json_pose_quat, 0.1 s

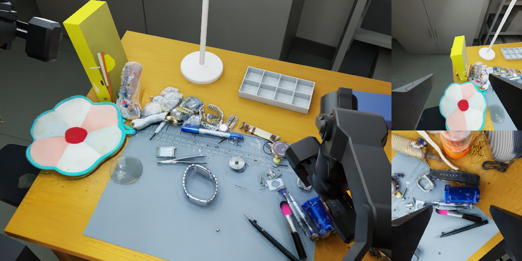R 332 -254 84, 9 -10 -99, -68 -73 1, 86. L 351 312 282, 77 0 -64, 1 -100 1, 86. Camera -56 -169 759, 54 23 -81, 39 -92 0
{"right": {"position": [0.332, -0.254, 0.084], "rotation": [0.030, 0.929, -0.364, 0.061], "gripper": 0.086}, "left": {"position": [0.351, 0.312, 0.282], "rotation": [0.001, 0.904, 0.005, 0.427], "gripper": 0.086}}

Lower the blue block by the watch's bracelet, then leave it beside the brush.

{}
